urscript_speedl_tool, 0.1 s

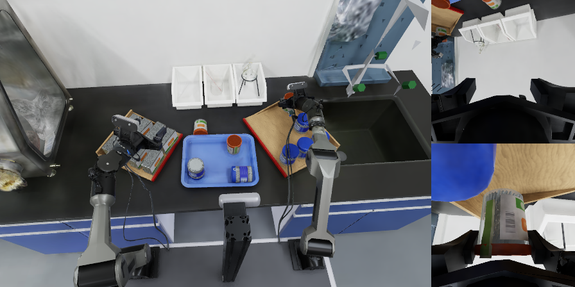R 343 917 857, -15 60 79, -98 2 -21, 66. L -224 682 517, 35 31 88, -93 0 37, 83. Camera 1032, -1 83 55, 100 1 0

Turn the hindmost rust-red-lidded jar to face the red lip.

speedl(in_tool([0.041, -0.020, 0.042, 0.04, -0.01, 0.05]), a=5) # right
rq_move(107) # right
speedl(in_tool([0.000, 0.000, 0.000, 0.00, 0.00, 0.00]), a=5) # left
rq_move(3) # left
